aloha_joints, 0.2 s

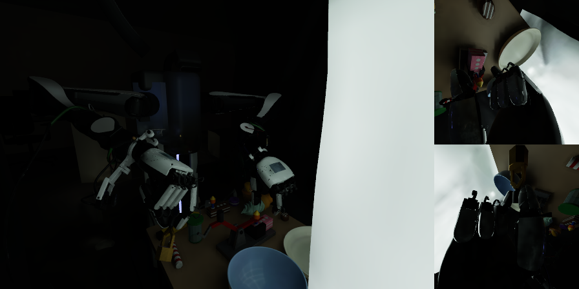R joints -16 -39 53 -55 1 -26, 478 -227 160, 1 45 -89, -88 -42 -23, 15, tips 49 88 59, 51 48 65, 27 74 -2, 39 71 -18, 48 69 -36. L joints 18 -72 51 74 58 -28, 452 77 76, 5 -42 -90, 99 11 1, 43, tips 33 -113 65, 36 -37 73, 25 -74 9, 40 -72 -4, 57 -69 -15. Camera 821 -345 411, -81 53 -25, 55 84 0
[0.309, -1.265, 0.896, 1.295, 1.008, -0.482, 0.43, 0.033, -0.113, 0.065, 0.036, -0.037, 0.073, 0.025, -0.074, 0.009, 0.040, -0.072, -0.004, 0.057, -0.069, -0.015, -0.278, -0.678, 0.918, -0.964, 0.026, -0.462, 0.16, 0.049, 0.088, 0.059, 0.051, 0.048, 0.065, 0.027, 0.074, -0.002, 0.039, 0.071, -0.018, 0.048, 0.069, -0.036]

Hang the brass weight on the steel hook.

[0.309, -1.265, 0.896, 1.295, 1.008, -0.482, 0.50, 0.033, -0.113, 0.065, 0.036, -0.038, 0.073, 0.025, -0.074, 0.009, 0.040, -0.072, -0.004, 0.057, -0.069, -0.015, -0.210, -0.733, 0.895, -0.938, -0.164, -0.370, 0.00, 0.049, 0.088, 0.059, 0.051, 0.048, 0.065, 0.027, 0.074, -0.002, 0.039, 0.071, -0.018, 0.048, 0.069, -0.036]
